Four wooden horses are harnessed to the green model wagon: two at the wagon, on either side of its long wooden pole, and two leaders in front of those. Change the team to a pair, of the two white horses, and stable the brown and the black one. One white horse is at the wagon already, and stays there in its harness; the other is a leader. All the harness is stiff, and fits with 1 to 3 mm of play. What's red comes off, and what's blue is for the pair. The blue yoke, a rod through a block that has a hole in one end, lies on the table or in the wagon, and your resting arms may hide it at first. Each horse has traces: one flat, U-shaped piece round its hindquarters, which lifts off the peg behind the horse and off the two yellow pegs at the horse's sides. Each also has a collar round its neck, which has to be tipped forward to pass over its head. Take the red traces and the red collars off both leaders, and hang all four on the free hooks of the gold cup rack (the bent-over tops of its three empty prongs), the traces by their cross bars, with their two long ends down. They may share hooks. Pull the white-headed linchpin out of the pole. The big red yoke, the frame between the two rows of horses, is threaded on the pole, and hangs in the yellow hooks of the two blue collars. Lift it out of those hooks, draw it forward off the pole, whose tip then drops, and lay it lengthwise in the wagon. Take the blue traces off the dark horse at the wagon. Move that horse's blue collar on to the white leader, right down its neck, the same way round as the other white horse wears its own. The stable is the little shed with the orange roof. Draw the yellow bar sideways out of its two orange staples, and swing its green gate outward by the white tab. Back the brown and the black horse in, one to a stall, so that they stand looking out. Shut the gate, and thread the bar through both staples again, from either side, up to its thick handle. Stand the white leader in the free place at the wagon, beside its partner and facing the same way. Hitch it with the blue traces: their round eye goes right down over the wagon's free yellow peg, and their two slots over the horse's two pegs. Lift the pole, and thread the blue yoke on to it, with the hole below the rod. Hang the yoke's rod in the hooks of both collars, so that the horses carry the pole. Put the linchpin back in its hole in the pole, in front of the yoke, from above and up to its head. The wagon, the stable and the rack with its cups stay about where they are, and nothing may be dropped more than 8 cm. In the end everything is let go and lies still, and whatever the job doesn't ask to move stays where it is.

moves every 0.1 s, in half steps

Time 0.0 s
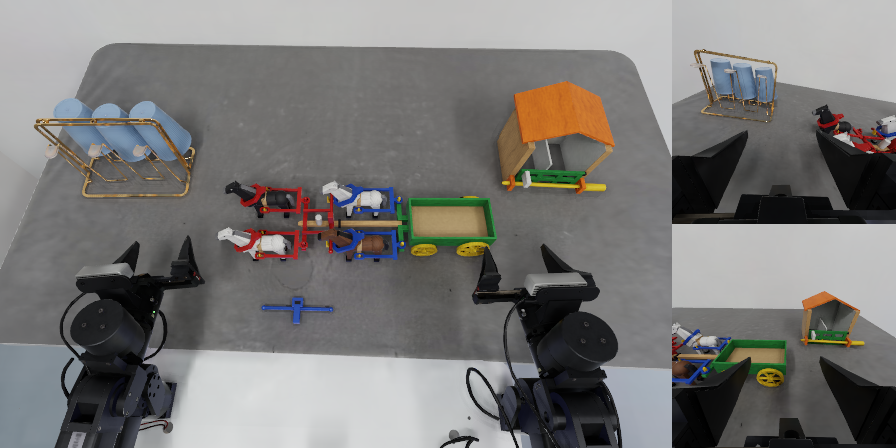C565 R569649307499521598600501501091 L421650311498523597598482506092

R520506513495492486493 L516492502490488493500
R540512527489484474493 L531484506484476485500
R539506534491476468489 L527466508484462481493
R537494538498470463492 L520460510488456479493
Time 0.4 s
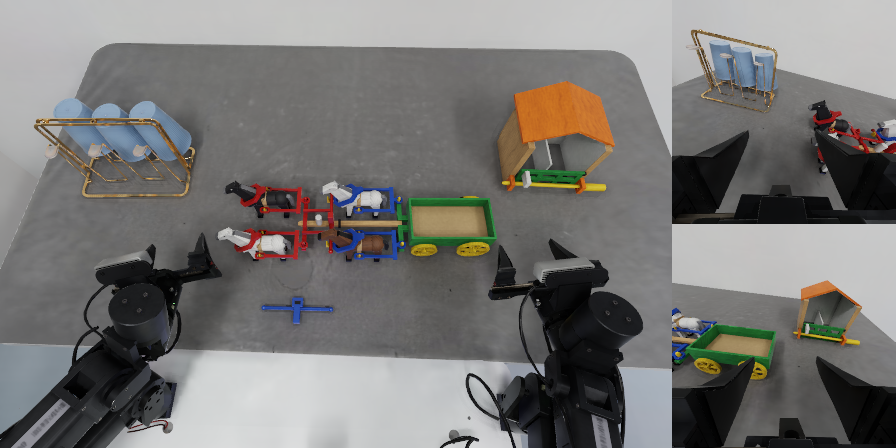C565 R578654311496532595599489508080 L428650311489537592595478521088

R541494538497472460489 L526472509487458478493
R542498537494472461492 L528482506484460478500
R544504535492472461489 L529486504481460478495
R545510536492474461492 L532490504480460480500
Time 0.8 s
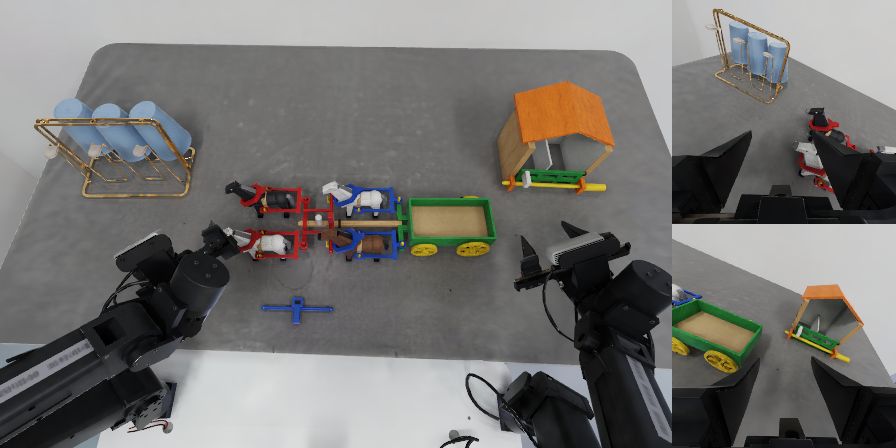C565 R587655318490540591592468525066 L435648313473551582585472545081

R546512535489474462489 L532494501482460481494
R546514532488476463492 L532496501482462481500
R544518531486476465489 L530496503480462483495
R544520531486476465492 L534500501479464482500
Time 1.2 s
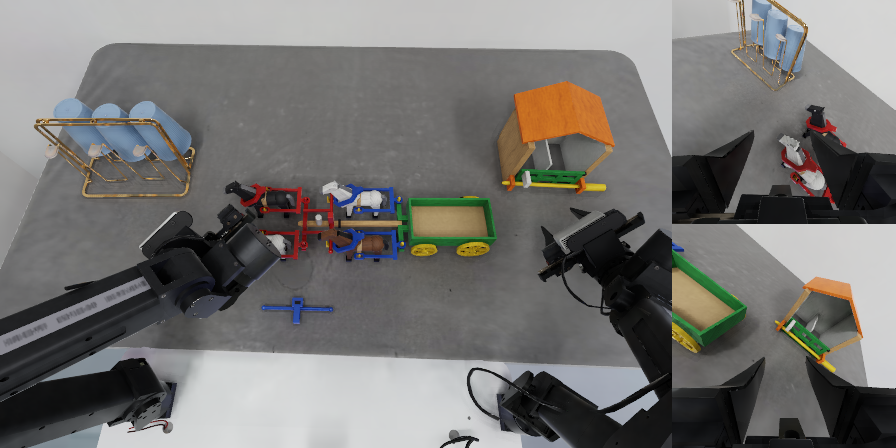C565 R597658325488551585578451540052 L442648314463565566568471567075

R547520530485476466489 L536504499479466482495
R548522529485476466493 L536506499478466483500
R550524527485478466489 L536508499478466483494
R550526527484478465492 L536510499476466485500
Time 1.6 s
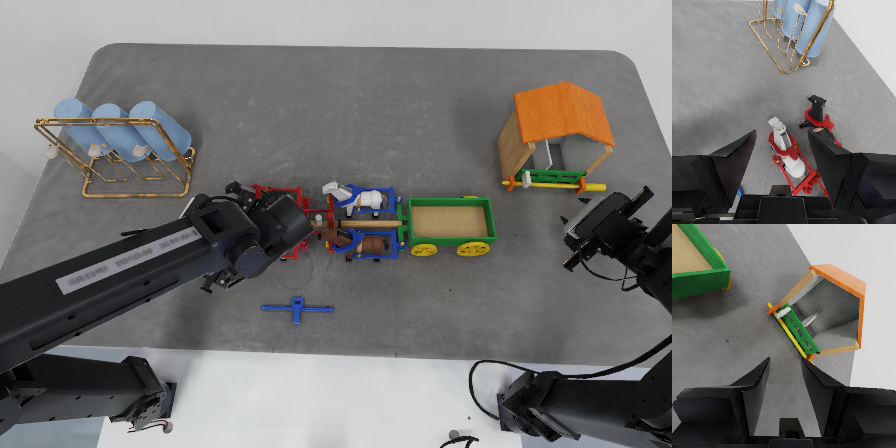C565 R607661332488561579559440555038 L450650315459578548548474584069

R548524529482478467490 L536512499476466485495
R547524528482478467494 L534512498475466484500
R547526528482478467494 L534514498475466484500
R547526528484478468500 L534516498475466486500
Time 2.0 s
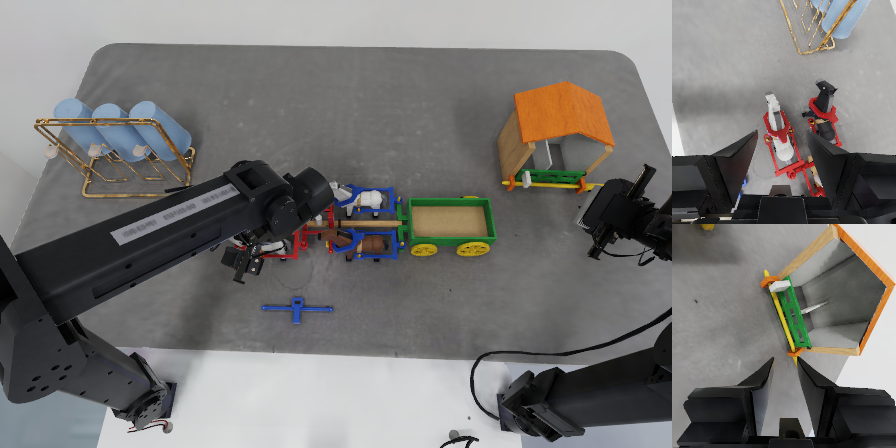C565 R617664339493570571536435567029 L458653316462589527526482595065

R528520513489486482500 L520510497483480492500
R524518511489488484500 L516510495485482494500
R526518515488486483500 L520510497485480494500
R528520516489486482500 L521514498485480494500
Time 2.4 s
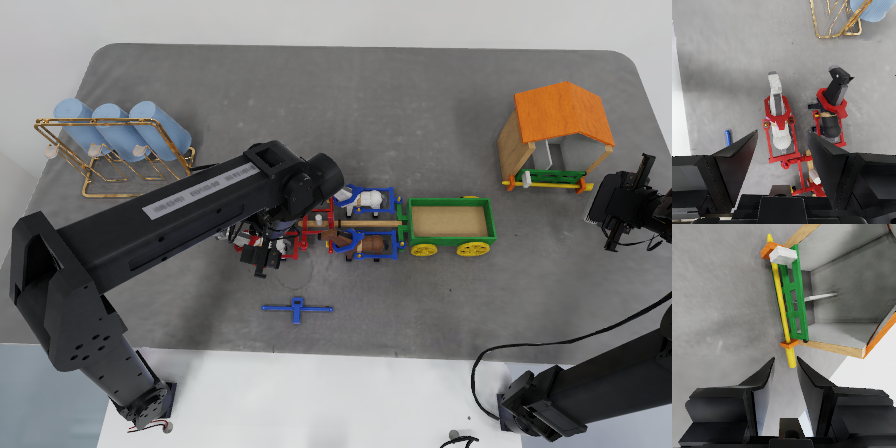C565 R623665342497574567521435573028 L463656316466593514512490599065

R512518507490492490500 L510506497488488499500
R511516506492494494500 L507504498488490499500
R512514507492494494500 L507506498488490499500
R512514507493492492500 L507508498491490498500
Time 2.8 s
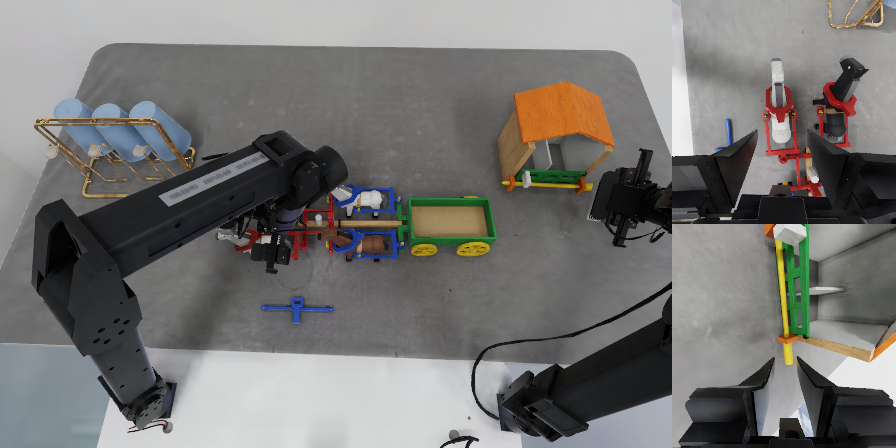C565 R626667344500577564513436576028 L466658316469595506504495600065

R509514504493494492500 L507508498493492500500
R508514506494494495500 L506506499493492500500
R509514504494494495500 L506506499491492498500
R509516504494494495500 L504506498490492500500
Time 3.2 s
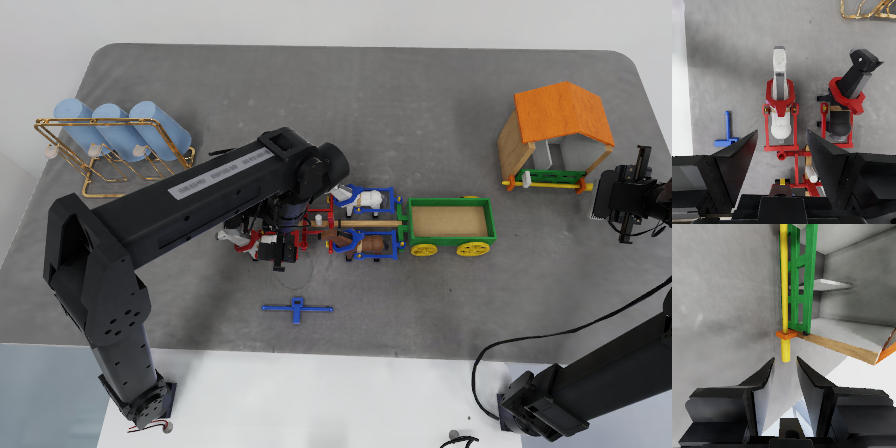C565 R629667346502578563507437578028 L468660317472596501499498600065

R504514501494496498500 L502504497492494501500
R501512498 L498500496495496504500
R497510498 L495496496
R497512498 L494496498
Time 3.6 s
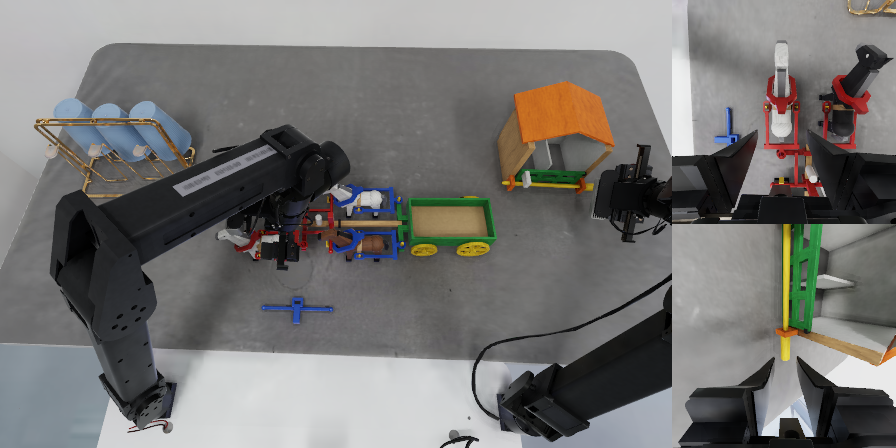C565 R629668346503578562505438578028 L468660316473596499497500600065

R497512498 L494498498
R497510498 L494498498
R497506498 L494498498
R498504499
